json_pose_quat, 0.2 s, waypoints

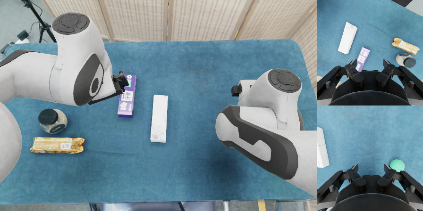R 461 -250 113, 0 0 -100, 4 -100 0, 85. L 513 191 205, 1 1 -100, -42 91 0, 85. Camera 220 5 843, 38 3 -92, 5 -100 -1
{"right": {"position": [0.461, -0.250, 0.113], "rotation": [0.001, 1.000, 0.020, -0.001], "gripper": 0.085}, "left": {"position": [0.513, 0.191, 0.205], "rotation": [0.004, -0.216, 0.976, 0.003], "gripper": 0.085}}

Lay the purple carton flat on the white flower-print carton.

{"right": {"position": [0.439, -0.362, 0.125], "rotation": [0.002, 1.000, -0.007, 0.000]}, "left": {"position": [0.586, 0.169, 0.163], "rotation": [-0.002, -0.010, 1.000, 0.001]}}
